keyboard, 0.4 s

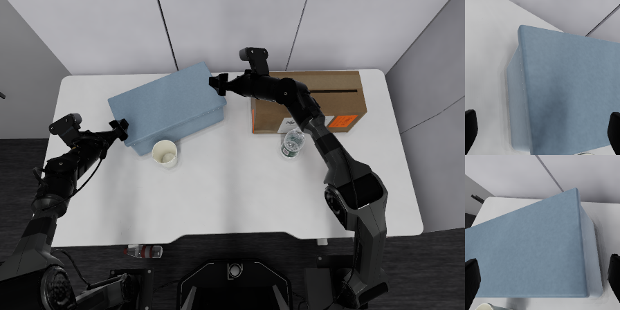R -11 662 463, -69 51 52, 73 55 42, 100. L -334 705 328, 7 64 76, 88 -40 26, 100. Camera 892, 1 94 34, 100 -1 0

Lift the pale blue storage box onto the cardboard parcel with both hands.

R> a24 f27 w35 i1 q1 j5 L> a10 f10 w26 q2 l2
